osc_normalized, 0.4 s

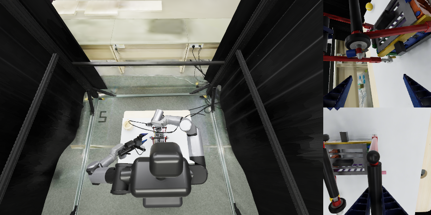R 385 3 212, -1 1 -100, 100 -2 -1, 18. L 313 132 144, 47 -77 -43, -51 16 -84, 85. Camera 40 -1 1440, 42 -1 -91, -2 -100 1

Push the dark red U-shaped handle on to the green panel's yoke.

[0.000, 0.003, -0.041, 0.000, 0.000, 0.000, 1.00, 0.000, 0.000, 0.000, 0.000, 0.000, 0.000, -0.65]
